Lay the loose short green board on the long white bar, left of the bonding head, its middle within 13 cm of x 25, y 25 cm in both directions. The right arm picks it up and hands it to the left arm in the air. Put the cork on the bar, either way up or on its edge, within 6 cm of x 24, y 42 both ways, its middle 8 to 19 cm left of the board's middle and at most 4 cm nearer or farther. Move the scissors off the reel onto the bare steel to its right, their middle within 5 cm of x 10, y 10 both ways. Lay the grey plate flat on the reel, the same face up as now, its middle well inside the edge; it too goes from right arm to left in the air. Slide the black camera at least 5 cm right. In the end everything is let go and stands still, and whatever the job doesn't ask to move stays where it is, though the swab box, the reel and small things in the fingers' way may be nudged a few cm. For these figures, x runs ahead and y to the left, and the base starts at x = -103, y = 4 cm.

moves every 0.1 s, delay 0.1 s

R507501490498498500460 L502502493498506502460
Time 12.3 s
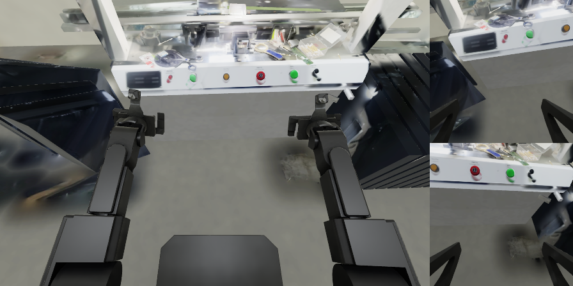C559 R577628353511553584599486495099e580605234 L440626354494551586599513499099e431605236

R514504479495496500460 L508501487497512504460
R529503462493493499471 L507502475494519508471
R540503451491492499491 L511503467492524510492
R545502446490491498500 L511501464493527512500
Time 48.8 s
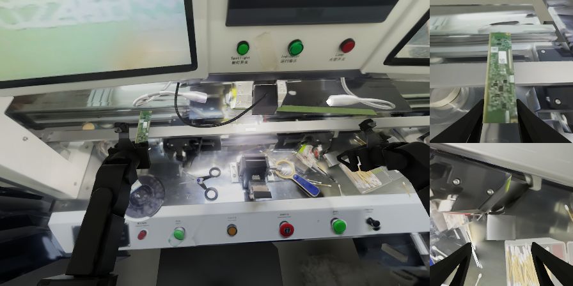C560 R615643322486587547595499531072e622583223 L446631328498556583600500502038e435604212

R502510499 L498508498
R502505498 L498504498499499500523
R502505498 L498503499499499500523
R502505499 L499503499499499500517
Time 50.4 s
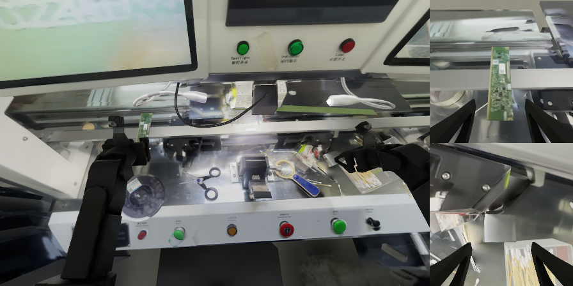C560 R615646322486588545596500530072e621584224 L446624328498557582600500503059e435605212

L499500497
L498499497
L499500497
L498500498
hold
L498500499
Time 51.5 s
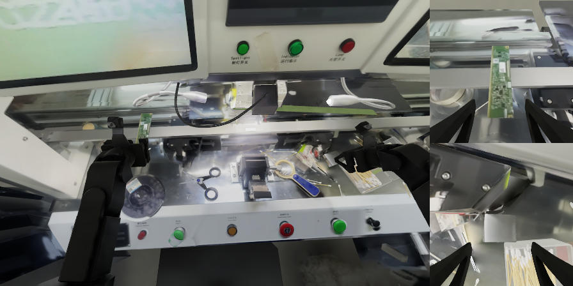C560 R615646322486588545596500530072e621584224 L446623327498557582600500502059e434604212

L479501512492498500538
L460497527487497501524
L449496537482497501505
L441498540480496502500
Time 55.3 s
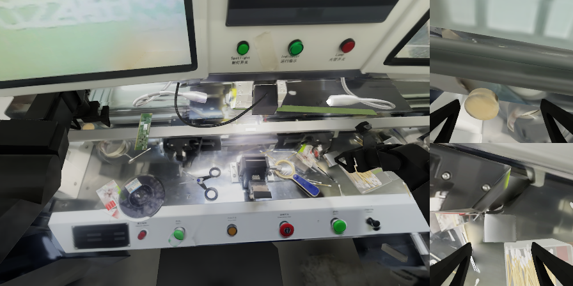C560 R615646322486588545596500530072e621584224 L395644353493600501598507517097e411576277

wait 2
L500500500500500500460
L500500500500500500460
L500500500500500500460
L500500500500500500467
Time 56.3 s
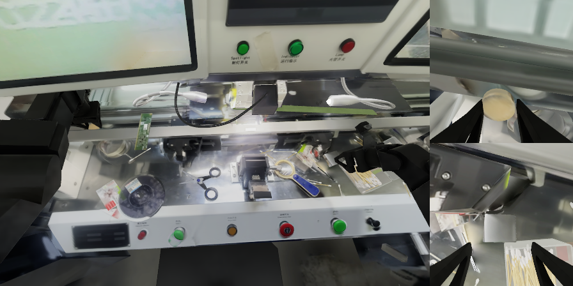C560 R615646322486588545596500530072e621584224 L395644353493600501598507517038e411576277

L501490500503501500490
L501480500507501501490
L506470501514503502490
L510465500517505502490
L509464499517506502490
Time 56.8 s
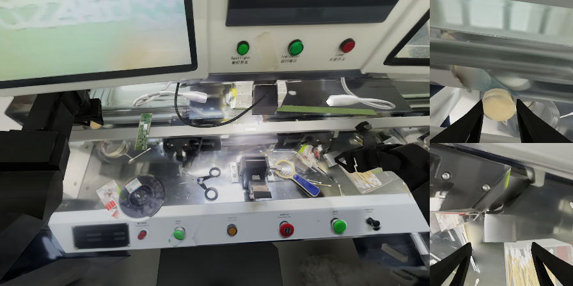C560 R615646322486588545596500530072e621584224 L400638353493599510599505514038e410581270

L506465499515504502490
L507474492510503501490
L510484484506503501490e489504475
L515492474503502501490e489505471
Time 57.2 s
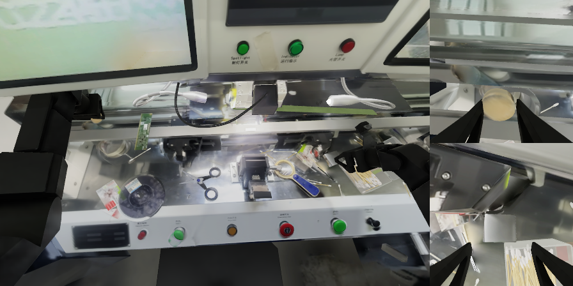C560 R615646322486588545596500530072e621584224 L407628352495596527600503509038e410587260

L517494469501504502490
L519496474501504500490
L516497480501503500490
L510503489e492498489
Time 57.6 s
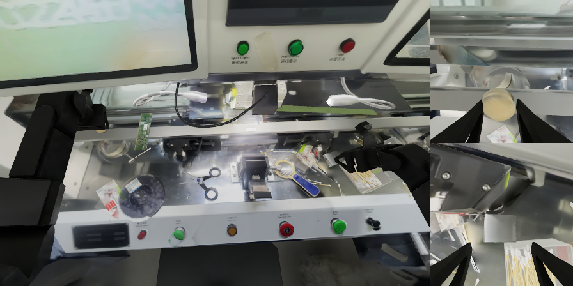C560 R615646322486588545596500530072e621584224 L413627342495596528600504506038e408589250

L504510494e490495493
L498509495
L491503495
L491500496500500501522
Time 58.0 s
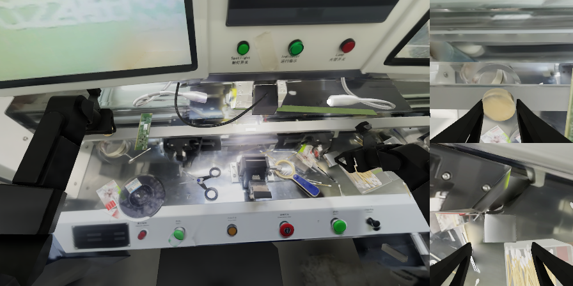C560 R615646322486588545596500530072e621584224 L418629340496596529600503504038e407590248

L492501496500500501522
L491501496499499501516
L492500497
L494499498
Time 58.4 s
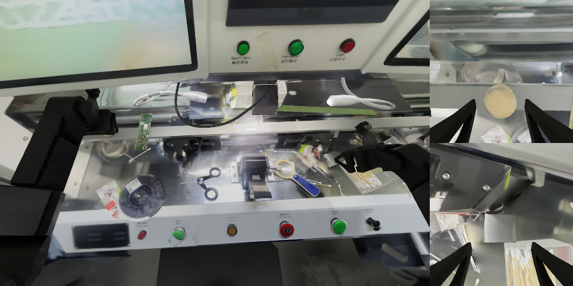C560 R615646322486588545596500530072e621584224 L417629340496596529600503504059e407589248

L497500499
L499501499
L500492494506500500500
L500482489512501501500
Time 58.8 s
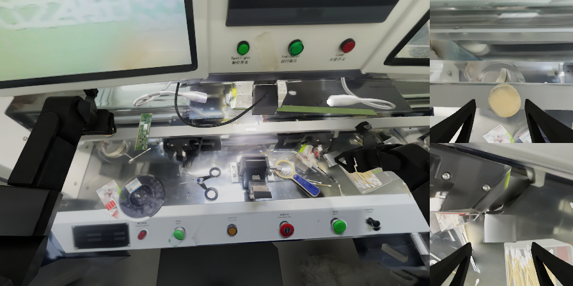C560 R615646322486588545596500530072e621584224 L416629339496595530600503504059e406589246

L501479487513501501500
L502478492512501501500
L502484498507501500500e493497490
L501492500e494496497
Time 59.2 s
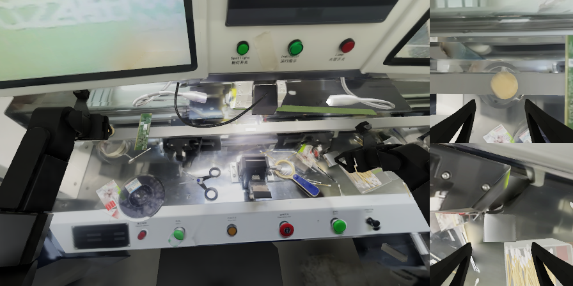C560 R615646322486588545596500530072e621584224 L416624335496590543600503504059e404590238

L498496502
L502498503
L503498503
L503498503
L503498502
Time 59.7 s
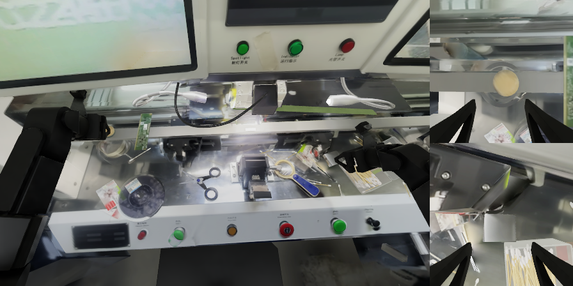C560 R615646322486588545596500530072e621584224 L415623334495590544600503504059e403589237

L502498502
L502499501
L502500501
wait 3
R497504509 L508497492505502500500
R494507517500501500500 L516495482509504499500
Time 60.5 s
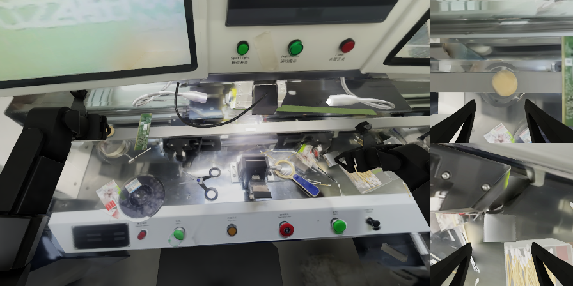C560 R615646322487588545596499530072e621584225 L416621335496589546600503503059e403589235

R491512520 L530496461513509498500
R492517515 L540496450517513497500
R497519506 L549492447517519498517
R500517500 L550489450515522499517
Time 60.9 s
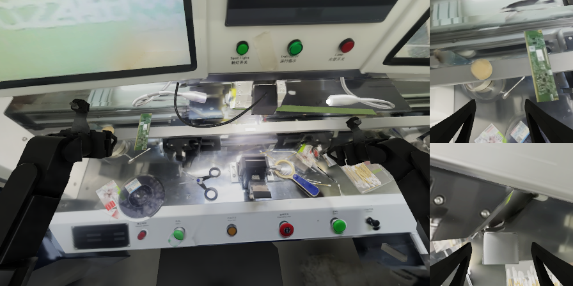C560 R612650329486588546596499529072e618586231 L428618323505576565599503489063e402588218

R501511498 L544486459513524502509
R501505498 L539488464510526505500
R502501495 L534488470508527507500
R503500490 L534490471507527507500
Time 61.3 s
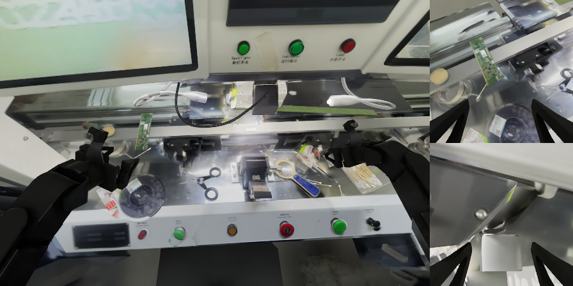C560 R613653329487588545596500528072e618587232 L446612308529563572589510456075e399582204

R505500484 L536491471507527506500
R507501479 L536491471507527506500
R508500479 L536491471507528507500
R510500478 L536490471508528507500
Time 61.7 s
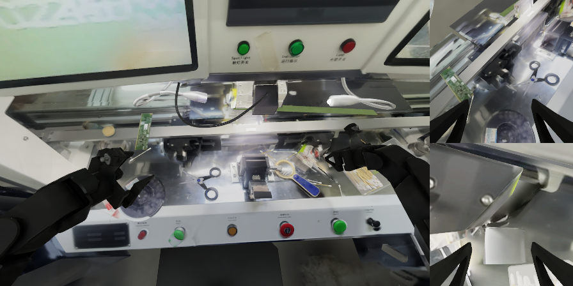C560 R613654325486588546596500528072e618587229 L461608298551557564564525428075e391575206

R510500478 L538489475508527506500
R510500478 L540487480509527505500
R509500479 L545489486510527505500
R509500480 L547493489509526506500
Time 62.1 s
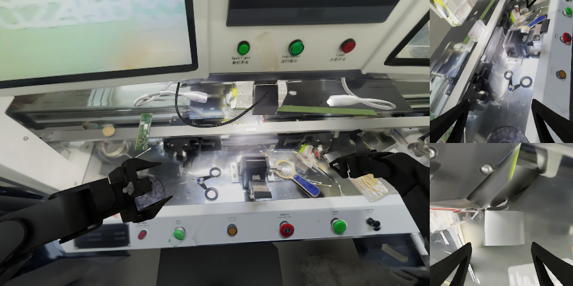C560 R614653319486588546596500528072e619586224 L478604288568556547529538412075e389574214

R507500486 L545494496508521504500
R505500491 L544495499506517501500
R502504499 L534498499504512500500
R500507505 L524500502503508501500
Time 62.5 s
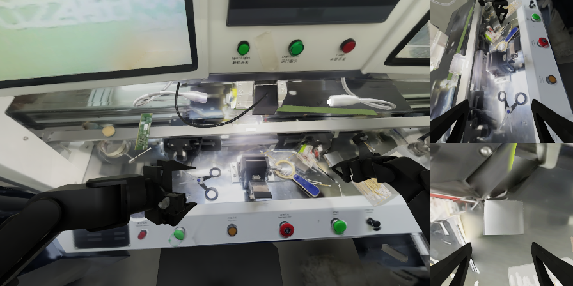C560 R615654317486588546596500528072e620585222 L494602285577556532501549413075e393581229

R499510510 L510503502500504501500
R499512513 L504502503
R495512512 L500504502
R495512510 L500504501
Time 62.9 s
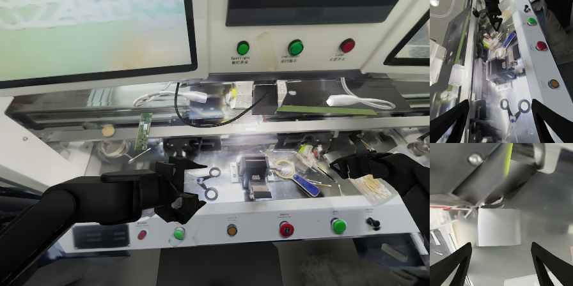C560 R615656321487588546596499528072e619586226 L498601285578556529495551414075e396583233

R498508505 L500504501
R500505501 L500504501
R500503499 L501502501
R500502499
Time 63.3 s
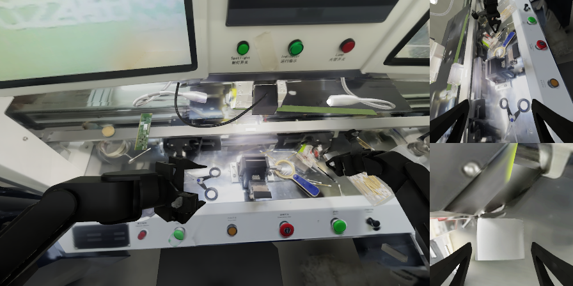C560 R615658323487588546596500528072e618587229 L498602285577557528495550414075e396583233

R500502499499500500471
R500501500499500500471
R499501500500500500483
R499501500500500500489
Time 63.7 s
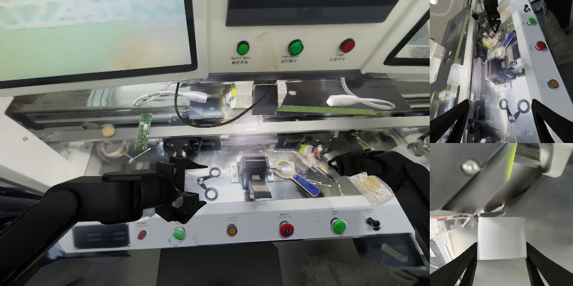C560 R615658323487588545596500528055e618587229 L499602285578556528495550413075e396584233

R499501499500500500489
R500501499500500500489
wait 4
R500492499
R500483498
R501465499
R503450499
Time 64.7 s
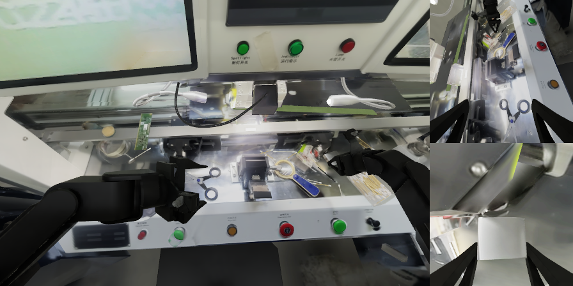C560 R613656322486589543596501528055e618587228 L499602285578556528496550413075e397584233

R502442497505497499490
R499441495507494498490
R485452486509489497490
R474460479510484497490
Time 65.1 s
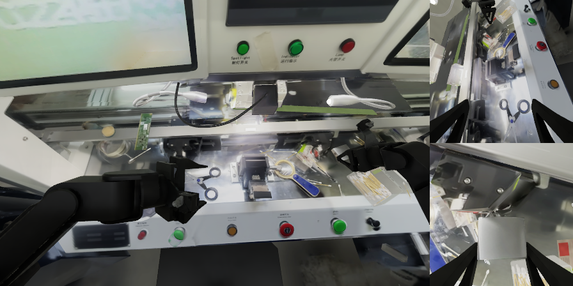C560 R611639319484588545595501532055e621584220 L499602285578556528496550413075e397584234

R463464470511480497490
R459463467512478497490
R454462466513476496490
R452462466513475497490
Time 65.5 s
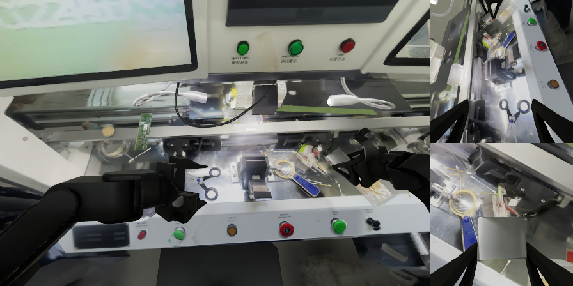C560 R595628308473582551583493555055e624580208 L499602285578556528496550413075e397584233

R448464468513476497490
R447467471513476496490
R439471475513476498490
R434476477512477499490
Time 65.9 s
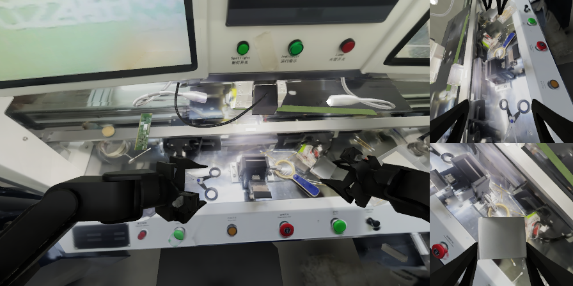C560 R576618297460575554561478576055e624577201 L499602285578556528496550413075e397584233

R430481481510479500490
R426483485510479501490
R426482494512480502490
R429483498512481501490
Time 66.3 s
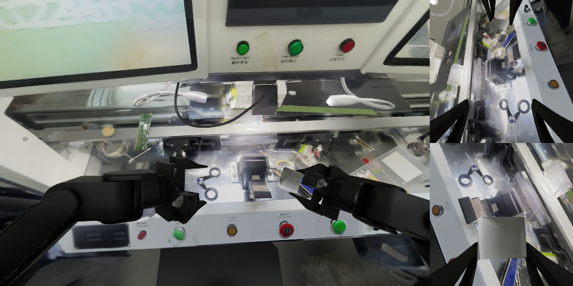C560 R550615290448570549536467587055e619583204 L499602285578556528496550413075e397584233

R430486496510482501490
R433486497510483501490
R444487497508485502490
R453488497507488502490
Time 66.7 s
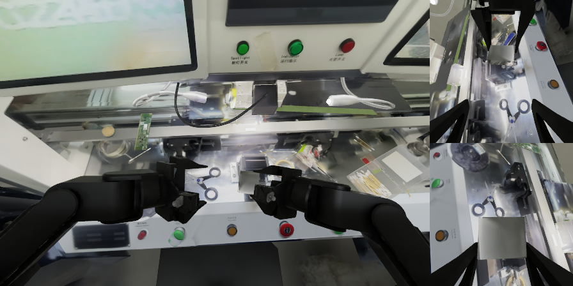C560 R524612289438565543515456589055e608594216 L499602285578556528496550413075e397584233

R469492500506492500490
R476493499504494501490
R490496502503497500490
R497496501
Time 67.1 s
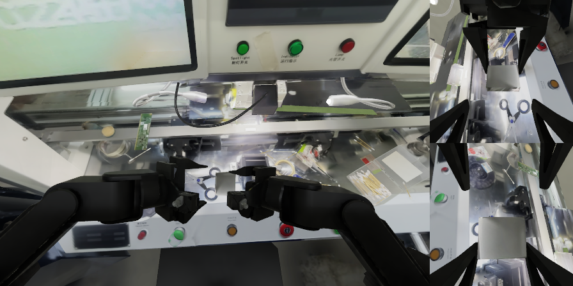C560 R512610288433563540506451587055e602598222 L499602285578556528496550413075e397584234

R500498502
R500498502
R501498502
R501498502
R501498502
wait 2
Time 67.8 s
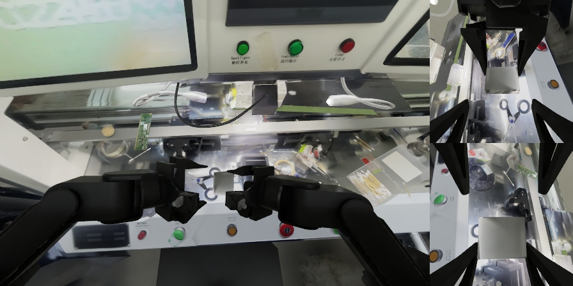C560 R512610288433562540505450586055e601598223 L499602285578556528496550413075e397584234

hold
L506505502
L512509504
L517513505
L518515506
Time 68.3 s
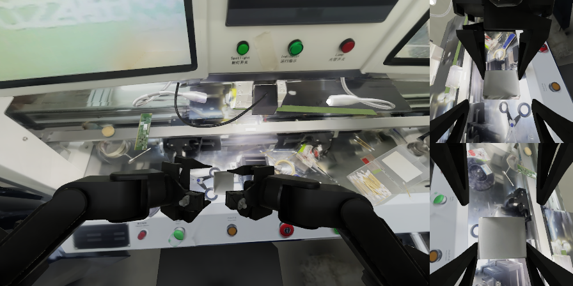C560 R512609288433562540505450586055e601598223 L502604286578556528496550413075e399586234

L515513505
L512510505
L504506503
L501504501
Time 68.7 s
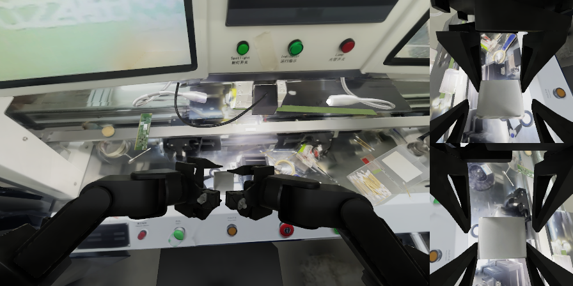C560 R512609288433562540505450586055e601598223 L507608288578556528496549413075e405590236

L499502500501500501466
L499502500501500501466
L499501500500500500479
L499501500500500500489
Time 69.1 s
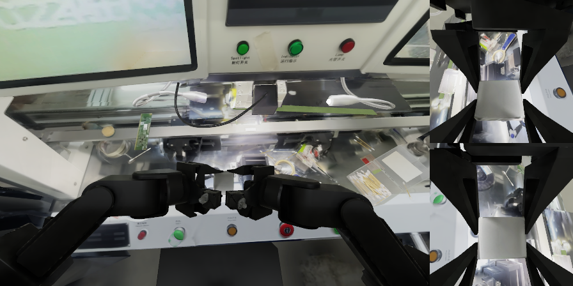C560 R512609288433562540505450586055e601598223 L508608288578556528495549413053e405591237

L499501500500500500489
L499501500500500500489
hold
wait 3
R500500500500500500524
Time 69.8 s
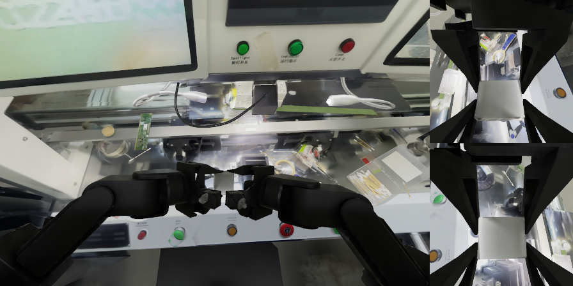C560 R512609288433562540505450586055e601598223 L508608288578556528495549413053e405591237

R500501500500500500524
R500500500500500500518
hold
hold
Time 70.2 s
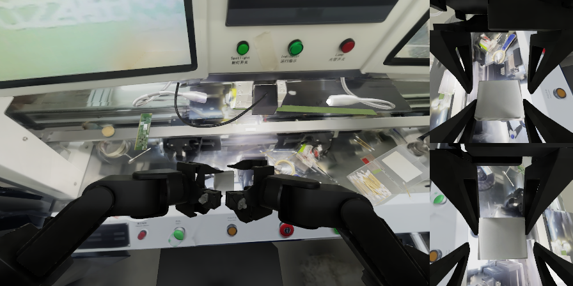C560 R512609288433562540505450586077e602598223 L508608288578556528495549413053e405590236

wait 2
R513500499 L487498499
R527500499 L474496498
R539499499501505503500 L456504498497494499490
R539495497502509507500 L450510496494489496490
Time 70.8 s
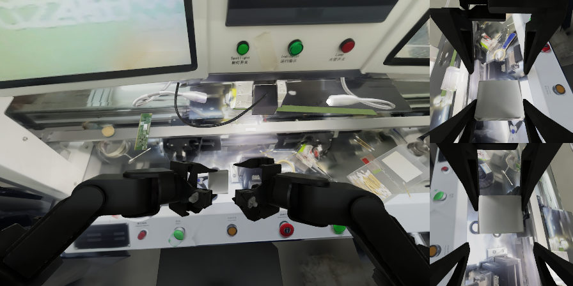C560 R517608290431560541507449586077e606596221 L502607288579555529497550413053e401587234

R525494492503513511500 L446524493489484492490
R513489496506517515500 L442533497487479490490
R505485495506518519500 L435543498485476491490
R501483495505519522500 L434544498485476490490
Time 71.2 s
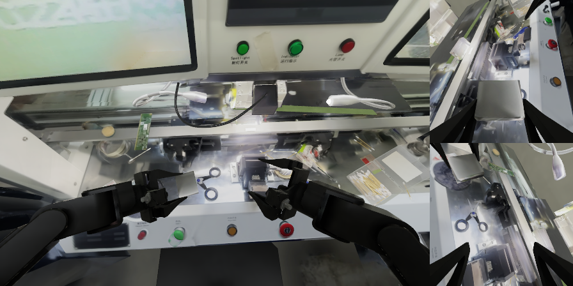C560 R527604291432542559533446577077e610590205 L482614288578547541525537410053e390577218

R503483498506521522500 L434543499485477490490
R505484498506521522500 L433544500485477490490
R504487498505521522500 L438541500486479492490
R506490499505521521500 L444540500488481494490
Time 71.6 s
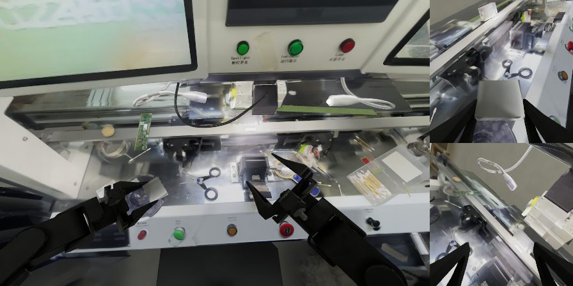C560 R528593292443512581569454556077e595592187 L459627288572542556556512418053e387571206

R505493499504520521500 L459542503492487496490
R506496499503520520500 L470548505494492498490
R503493506503519520500 L482547508497495499490
R499491512502518520500 L492542509499497499490e517525514
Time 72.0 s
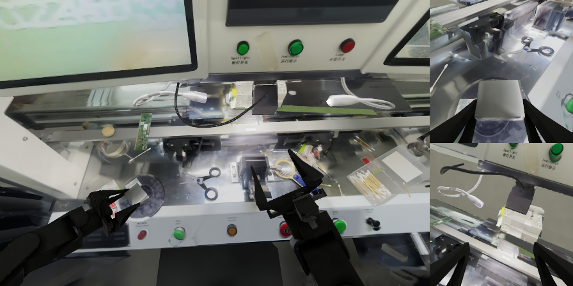C560 R532585293468487594592473527077e575593177 L444643290565544562569502427053e388572206

R495489520503516518500 L498532505
R493487526503513516500e464517525 L499524504
R493488525503509511500e484518532 L500512502
R491495512502502504500e503512521 L502505502e503504502
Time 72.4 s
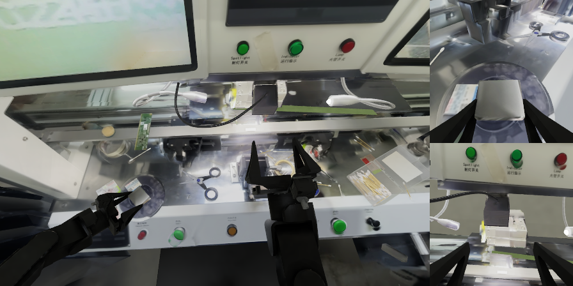C560 R533578301495477597600495504077e557597180 L442654291564545563570501428053e392578209

R494501508500502503500 L503501502
R495504505 L504500502500500499524
R497504504e502504507 L504500502500500499524
R497505501e502502503 L504500503501500499517
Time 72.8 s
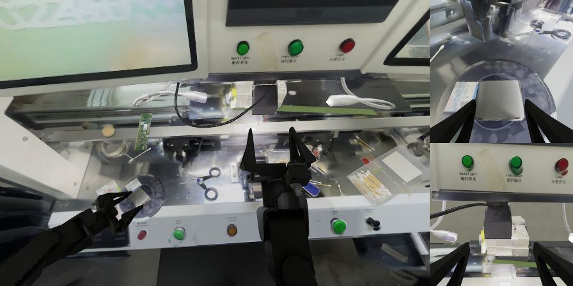C560 R532576305499474597600499501077e557601186 L442654291564545563570501428066e393578209

R495505500 L504500502
R498506500 L502501501
R498506500
R498505500
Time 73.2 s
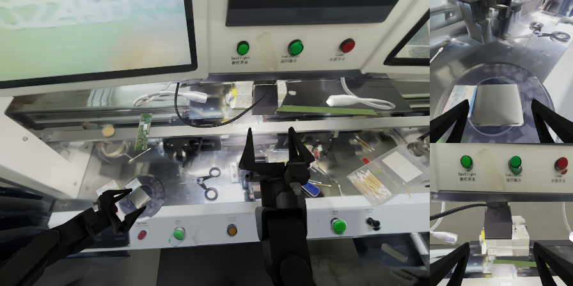C560 R531576305499475597600500501077e557601187 L443654291564544563570501428075e393578209

R499503500 L496486497
L493472494
Re515504508 L489457486
Re519504510 L481455479
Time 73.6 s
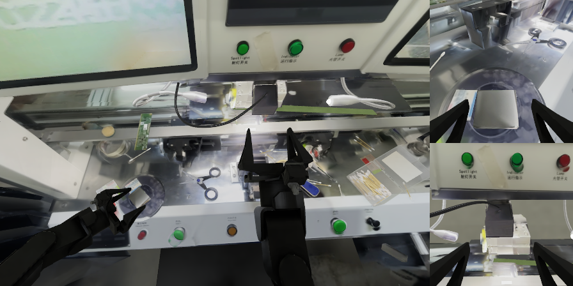C560 R531577305500475597600500501077e558601187 L443649290564544563571499429075e391576207

R497500500 L483464481
L490474485
L495485493
Re508502505 L497493496
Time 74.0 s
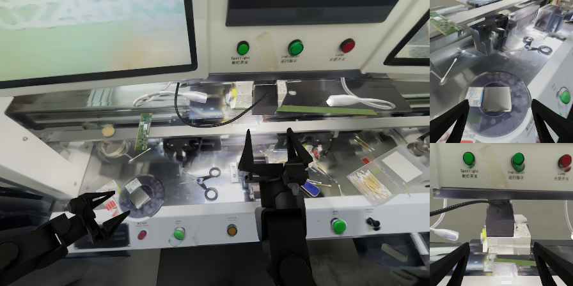C560 R531577305498475597600499502077e562602189 L438637284564544563570500429075e385565201

Re508502505 L497496499
R498499500 L497496499
R501500501 L497496499
L497496499
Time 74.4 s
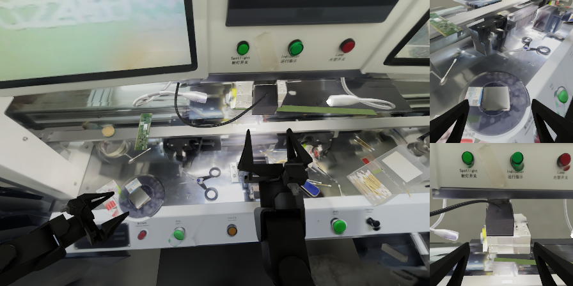C560 R531577305498475597600500502077e563602189 L438637284564544563570500428075e385564201

L497498499
L499500499
L500500499
hold
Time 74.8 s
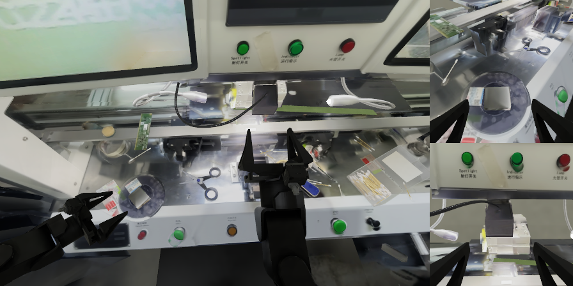C560 R531577305498475597600500502077e563602190 L437636284564544563570500428075e384563201

hold
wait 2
R499498511
R497497523
R498494530
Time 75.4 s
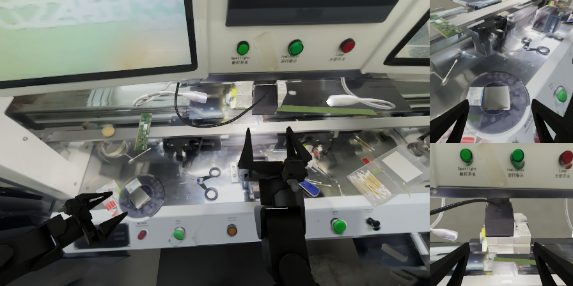C560 R531577307498476597600499502077e564603193 L437636284564544563570500428075e384563201

R499496530e502511537
R499498525e504508533
R496497520
R498501510500500500460
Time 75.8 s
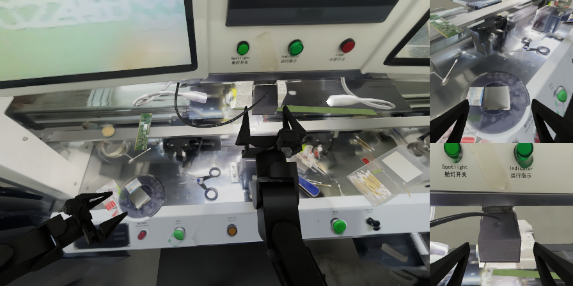C560 R530575318499475597600500501077e564607205 L437636284564544563570500428075e384563201

R500502503499500500460
R500502500499500500472
R501500500500501500492
R501500500500501500492
